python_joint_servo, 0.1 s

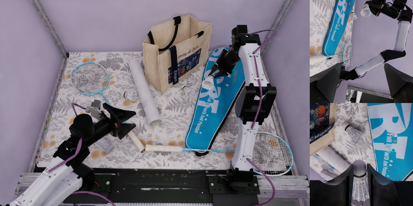R joints -2 130 132 -77 -19 32, 461 -250 172, 25 31 -92, -47 -79 -40, 23. L joints -29 32 23 -4 16 -85, 195 104 236, 68 -70 -21, 13 -16 98, 79. Camera -176 -14 975, 51 4 -86, 2 -100 -3
right.servo_j([-0.044, 2.264, 2.297, -1.352, -0.334, 0.553])
right.gripper.move(0.023)
left.servo_j([-0.509, 0.563, 0.407, -0.069, 0.288, -1.491])
left.gripper.move(0.079)

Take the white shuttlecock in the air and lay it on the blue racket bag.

right.servo_j([-0.079, 2.488, 2.594, -1.601, -0.217, 0.455])
right.gripper.move(0.013)
